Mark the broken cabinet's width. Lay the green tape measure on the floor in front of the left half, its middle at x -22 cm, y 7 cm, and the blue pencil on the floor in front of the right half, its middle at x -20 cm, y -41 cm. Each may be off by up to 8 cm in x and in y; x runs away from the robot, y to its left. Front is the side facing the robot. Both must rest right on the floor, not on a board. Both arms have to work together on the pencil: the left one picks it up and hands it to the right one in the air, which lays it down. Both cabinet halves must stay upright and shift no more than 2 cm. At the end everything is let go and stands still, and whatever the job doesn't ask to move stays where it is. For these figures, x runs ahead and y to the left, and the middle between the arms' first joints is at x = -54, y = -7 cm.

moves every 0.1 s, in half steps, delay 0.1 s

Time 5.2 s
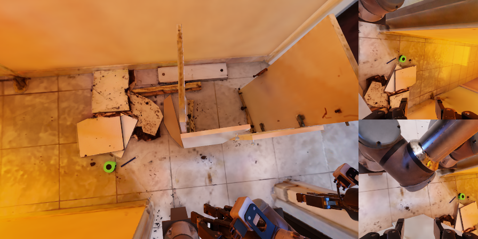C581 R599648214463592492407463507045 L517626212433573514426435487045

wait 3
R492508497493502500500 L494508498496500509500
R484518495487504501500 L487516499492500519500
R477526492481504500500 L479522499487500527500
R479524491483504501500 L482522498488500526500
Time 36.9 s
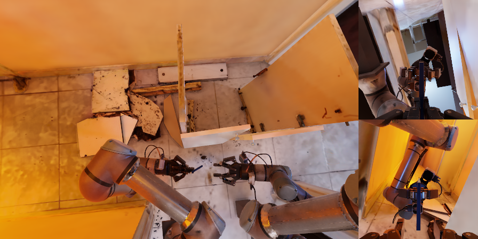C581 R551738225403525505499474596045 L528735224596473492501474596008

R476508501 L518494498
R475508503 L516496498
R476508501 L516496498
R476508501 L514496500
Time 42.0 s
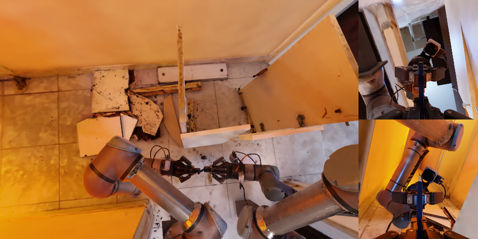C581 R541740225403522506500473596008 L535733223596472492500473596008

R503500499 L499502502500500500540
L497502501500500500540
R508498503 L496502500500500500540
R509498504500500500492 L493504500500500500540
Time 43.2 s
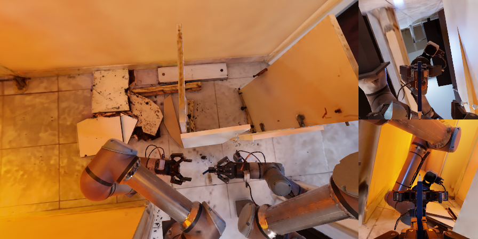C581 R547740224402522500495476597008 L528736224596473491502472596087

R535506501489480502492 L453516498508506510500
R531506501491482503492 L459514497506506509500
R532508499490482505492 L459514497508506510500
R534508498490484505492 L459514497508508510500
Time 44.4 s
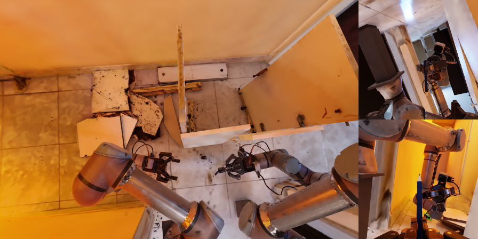C581 R560743223403513479477489597008 L512741223597487481513463592087

R547516494490492508492 L453518498512510515500
R545516496490492508492 L456516498512510515500
R545518496492494509492 L456516498512510515500
R545518496492494509492 L458516499510510514500
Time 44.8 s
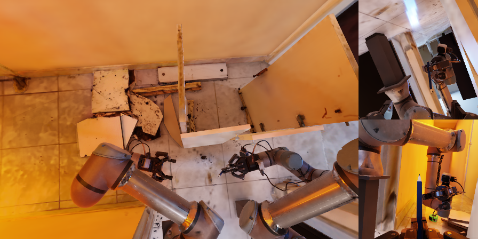C581 R565744222404509475474492596008 L507743223597494476520460589087

R545520496492496509492 L458516499510510514500
R545520496492496509492 L458516499510510514500
R545520496493496507492 L458516499512510515500
R545520496493496507492 L456516498512510515500
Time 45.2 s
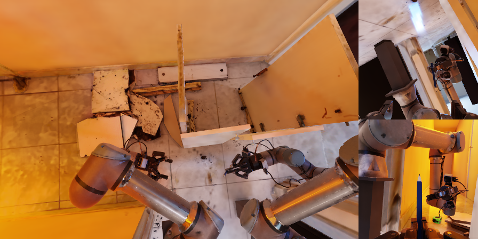C581 R570747221404504472472494596008 L502745223596501472525457587087

R545522496493494507492 L456516498513510513500
R545522496493494507492 L459516497513510513500
R545524496494494506492 L459516497512510515500
R545524496494494506492 L459516497512510515500
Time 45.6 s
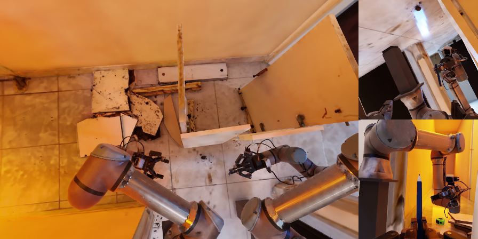C581 R576749220405500470470496595008 L497747223595508469531455584087

R545524496494494506492 L458518499512510515500
R545524496494494506492 L458518499512510515500
R544524498495494504492 L458518499510512514500
R544524498495494504492 L458518499510512514500
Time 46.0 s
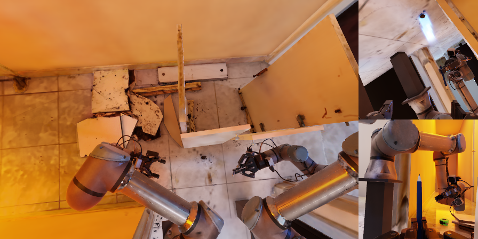C581 R581752220406497467467498594008 L492749223593515465537453580087

R544524498496494502492 L458516499510512514500
R544524498496494502492 L458516499512512515500
R544524498496492502492 L458516499512512515500
R542524498496492502492 L461516498512510515500
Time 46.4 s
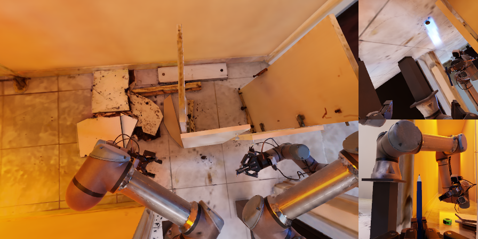C581 R586754219407495464464499593008 L487751223590521462544452576087

R542524498497492501492 L461516498512510515500
R543526499497492501492 L460518500512510515500
R543526499497492498492 L458518499512512515500
R543526499497492498492 L456518498512512515500
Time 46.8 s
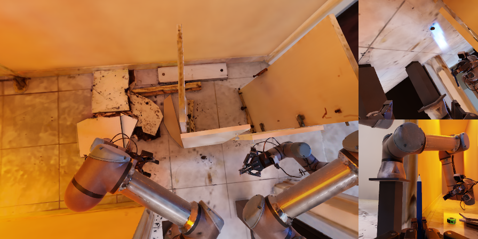C581 R591757219408494461461500592008 L482753222587529459550451572087

R543526499497492498492 L456518498512512515500
R542524501498492499492 L458516499510510514500
R542526501499492497492 L460516500510510514500
R542526501500492496492 L460516500510510514500
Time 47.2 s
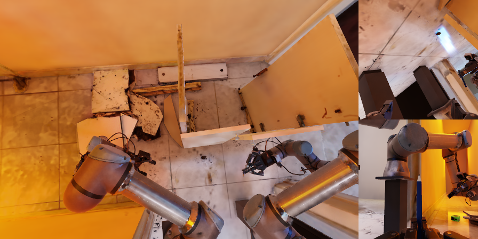C581 R597760219410494458458502591008 L477755222583535457556451567087

R542526501500492496492 L458518499512512515500
R544526502502492494492 L457518501512512515500
R544526502502492494492 L455518499512512515500
R541524503502492494492 L460516500510510514500
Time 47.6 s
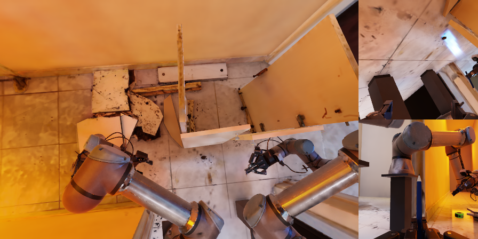C581 R602763219411496455454502589008 L472757222579542455561452562087

R541524503502492494492 L458516499510510514500
R541524503502492494492 L458516499512510515500
R543526504501490491492 L457518501512512515500
R543526504501490491492 L455518499512512515500
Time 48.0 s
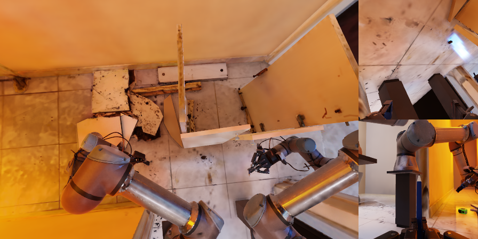C581 R607766219413498451451502587008 L468759222575548454566453558087

R544528505502490489492 L455518499512512515500
R540524504503492492492 L460516500510512514500
R539526506504492491492 L460516500510512514500
R541526507505492489492 L458518499512512515500
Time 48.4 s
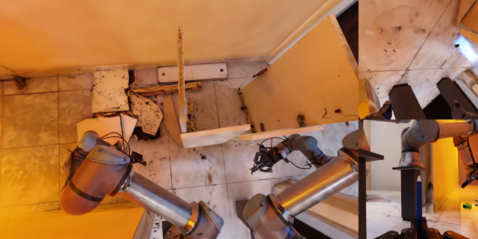C581 R612768219415502448448504585008 L463761222569555453572454552087

R541526507506492487492 L457518501512512515500
R542526508506490487492 L455520499512512515500
R544526509506490487492 L454520501512512515500
R540524509507492490492 L460516500510510514500
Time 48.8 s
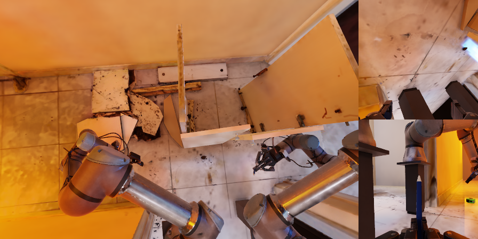C581 R616771219417506444445504583008 L458763222564561453577456547087

R540524512508492488492 L460516500510510514500
R540524512509492487492 L457516501510510514500
R542524513510490485492 L455518499512512515500
R543524514511490483492 L452520500512512515500
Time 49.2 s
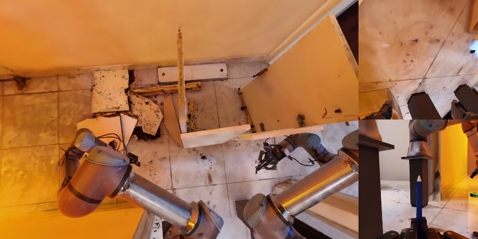C581 R621774220420512442442505581008 L453765222558566453581458541087

R545526515511490483492 L452520500512514515500
R537522512509492487492 L460516500510512514500
R538522515510492485492 L460516500510512514500
R538522515510492485492 L458518502510512514500
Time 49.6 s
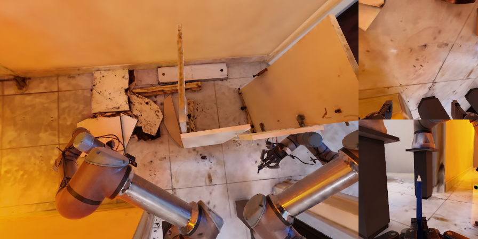C581 R626777221423519439439505579008 L448768222552572453585461535087

R540522519511490483492 L457518501512512515500
R542524520512490482492 L454520501512512515500
R542524520513490480492 L452520500512512515500
R542524520513490480492 L451522502511512516500
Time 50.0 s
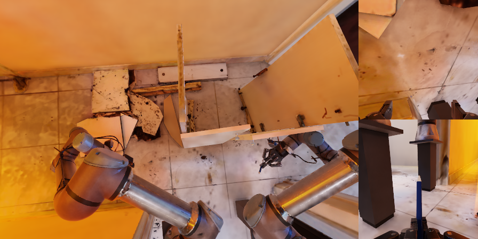C581 R630780223427526437436506577008 L443770222545576454589465529087

R541524522516490479492 L451522502511512516500
R541524522516490479492 L451522502511512516500
R540524523516492479492 L451522502511514516500
R535520520514492483492 L457520501510512514500
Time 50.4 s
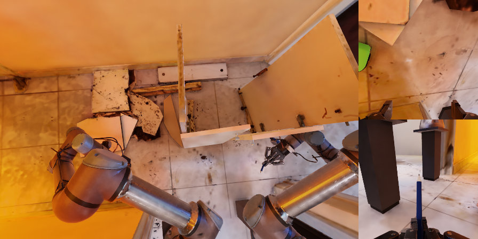C581 R635783225432535436433507574008 L437773223538581456592470524087

R534520522515492481492 L457520501510512514500
R534520522515492481492 L455520499510512514500
R534522525517492480492 L455520499512512515500
R536522526519494479492 L452522500512512515500
